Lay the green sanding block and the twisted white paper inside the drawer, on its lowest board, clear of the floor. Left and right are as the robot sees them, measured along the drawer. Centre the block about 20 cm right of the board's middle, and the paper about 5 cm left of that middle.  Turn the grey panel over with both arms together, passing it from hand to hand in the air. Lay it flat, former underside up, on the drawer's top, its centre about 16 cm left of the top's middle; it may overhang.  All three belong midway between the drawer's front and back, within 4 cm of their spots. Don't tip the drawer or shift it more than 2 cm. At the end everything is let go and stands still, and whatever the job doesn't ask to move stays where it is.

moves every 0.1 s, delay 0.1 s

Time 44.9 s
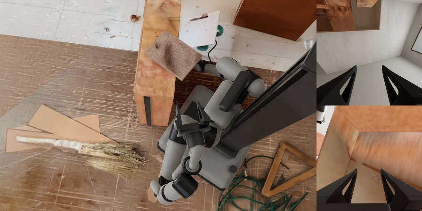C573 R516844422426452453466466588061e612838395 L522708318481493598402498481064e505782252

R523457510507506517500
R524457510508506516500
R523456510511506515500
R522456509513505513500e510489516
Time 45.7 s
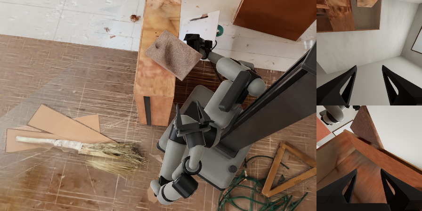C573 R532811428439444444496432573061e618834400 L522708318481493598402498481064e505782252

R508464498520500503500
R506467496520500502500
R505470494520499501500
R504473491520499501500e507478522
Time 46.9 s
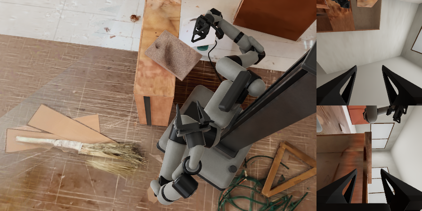C573 R539783422440498420501400502061e624815417 L522708318481493598402498481064e505782252

R499502498
hold
R500498499
R500498499
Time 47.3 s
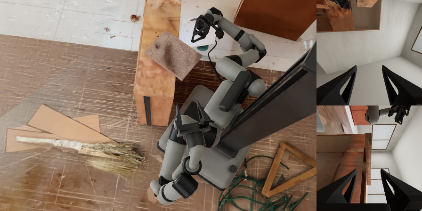C573 R539783421441500420500400500061e624813418 L522708318481493598402498481064e505782252

hold
R491499487
R483500476
R482498473
R489496485
R491496487
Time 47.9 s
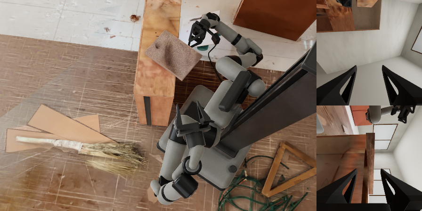C573 R534784413441501419499400500061e622819416 L522708318481493598402498481064e505782252

R490497487
R490497486
R492497490
R493497491
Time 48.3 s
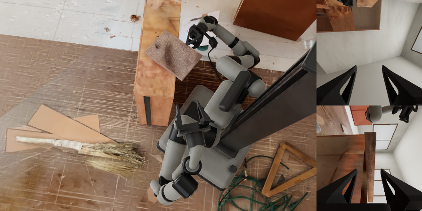C573 R530784408441501419499400500061e619822414 L522708318481493598402498481064e505782252

R494497493
R495497493
R495498494
R495498494
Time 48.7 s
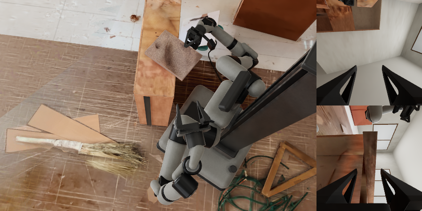C573 R528784405441501419499400500061e618824413 L522708318481493598402498481064e505782252

R495497495
R497497496e500498502
R499497498e501497502
hold
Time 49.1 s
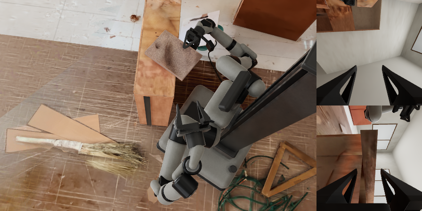C573 R527783404441499419500400501061e617825412 L522708318481493598402498481064e505782252

hold
hold
R500499500501500500460
R500500500501500500460
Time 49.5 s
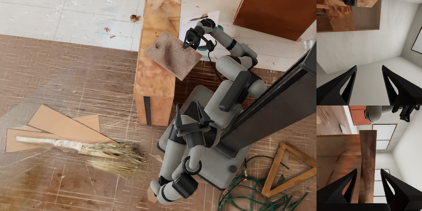C573 R527783404441500419500400501055e617824413 L522708318481493598402498481064e505782252

R500500500500500500460
R500500500500500500473
R499500500500500500482
R499500500500500500482
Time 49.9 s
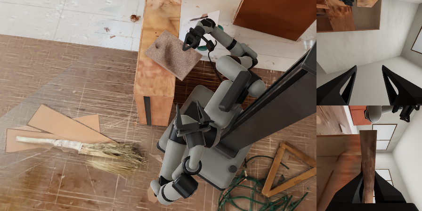C573 R527783404441500419500400501019e617824413 L522708318481493598402498481064e505782252

R500501500500500500482
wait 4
R500482504499500501490
R501465507497500502490
R501446511493498504490
R503435512488496506490
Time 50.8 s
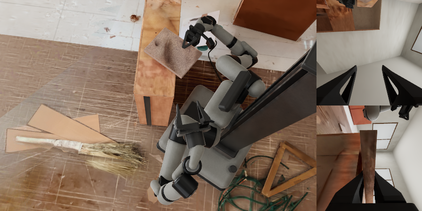C573 R526777405441499420499400502019e616822415 L522708318481493598402498481064e505782252

R497434509485493503490
R492437506483491500490
R486447498484489495490
R484455495486489492490e490465523
